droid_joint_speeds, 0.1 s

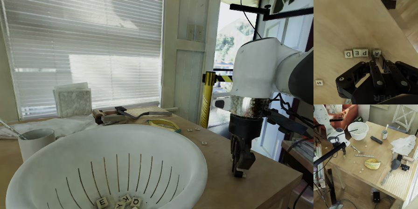R joints 12 12 -6 -161 7 173 0, 360 29 14, 0 0 -100, 0 100 0, 17. Camera 498 451 291, 23 -95 -23, -97 -24 2

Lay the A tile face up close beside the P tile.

[0.00, 0.00, 0.00, 0.00, 0.00, 0.00, 0.00, 1.00]
